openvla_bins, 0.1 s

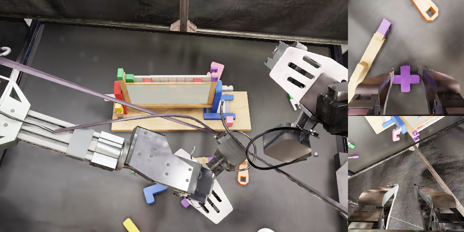R 176 -91 482, -16 -45 88, -87 -36 -34, 27. L 55 162 664, 15 32 93, 62 70 -34, 38. Camera 699, -1 -43 -90

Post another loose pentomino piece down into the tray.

128 128 128 128 128 128 97 128 129 130 128 128 128 140
